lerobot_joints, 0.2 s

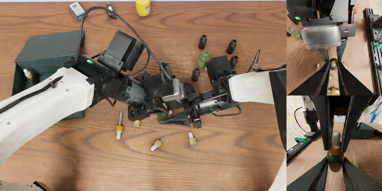R joints 15 111 50 -21 -76 -81, 249 -13 97, -22 95 -24, 98 22 -2, 31. L joints -31 89 59 -34 33 44, 250 -12 147, 2 -66 -75, -99 -9 5, 18. Camera 6 -4 711, 44 7 -90, 5 -100 -5
{"right_j1.pos": 14.9, "right_j2.pos": 110.8, "right_j3.pos": 49.8, "right_j4.pos": -21.4, "right_j5.pos": -75.9, "right_j6.pos": -81.4, "right_grip.pos": 35, "left_j1.pos": -31.2, "left_j2.pos": 88.7, "left_j3.pos": 58.5, "left_j4.pos": -34.1, "left_j5.pos": 33.3, "left_j6.pos": 44.2, "left_grip.pos": 20}

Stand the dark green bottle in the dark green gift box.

{"right_j1.pos": 14.9, "right_j2.pos": 110.8, "right_j3.pos": 49.8, "right_j4.pos": -21.6, "right_j5.pos": -75.9, "right_j6.pos": -81.6, "right_grip.pos": 19, "left_j1.pos": -31.2, "left_j2.pos": 88.7, "left_j3.pos": 58.5, "left_j4.pos": -34.1, "left_j5.pos": 33.3, "left_j6.pos": 44.2, "left_grip.pos": 4}
